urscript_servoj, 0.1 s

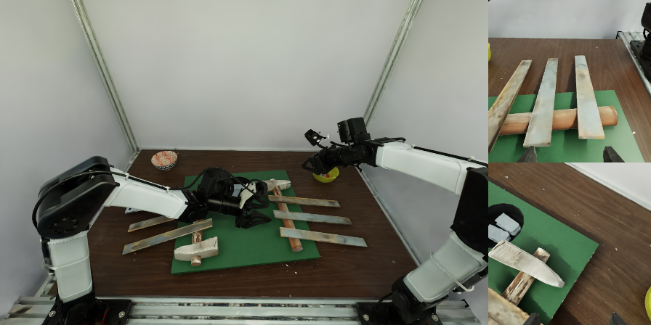R joints 15 92 71 -24 -20 -18, 413 -229 194, 56 50 -66, 66 -75 0, 46. L joints -54 109 60 26 32 13, 233 -64 144, 4 -94 -33, -100 -4 0, 46. Camera -167 7 665, 77 0 -63, 1 -100 1
servoj([0.2687, 1.5978, 1.2363, -0.4134, -0.3430, -0.3099]) # right
rq_move(121) # right
servoj([-0.9378, 1.8944, 1.0399, 0.4605, 0.5564, 0.2251]) # left
rq_move(121) # left

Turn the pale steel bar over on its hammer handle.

rq_move(123) # right
servoj([-0.9395, 1.8932, 1.0351, 0.4654, 0.5512, 0.4060]) # left
